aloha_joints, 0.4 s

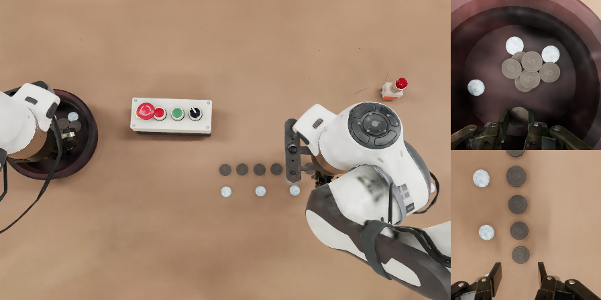R joints 18 8 7 -148 -4 154 -61, 395 -332 48, 0 -2 -100, 100 3 0, 50. L joints -37 15 0 -136 2 150 -58, 412 239 50, 0 1 -100, 37 -93 -1, 27. Camera 267 -113 892, 18 -2 -98, 2 -100 2
[-0.644, 0.266, 0.006, -2.382, 0.028, 2.625, -1.018, 0.31, 0.322, 0.138, 0.125, -2.584, -0.067, 2.695, -1.068, 0.57]

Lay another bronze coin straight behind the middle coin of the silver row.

[-0.578, 0.058, -0.027, -2.416, -0.163, 2.534, -0.622, 0.00, 0.287, -0.095, 0.110, -2.632, 0.497, 2.565, -1.598, 0.57]
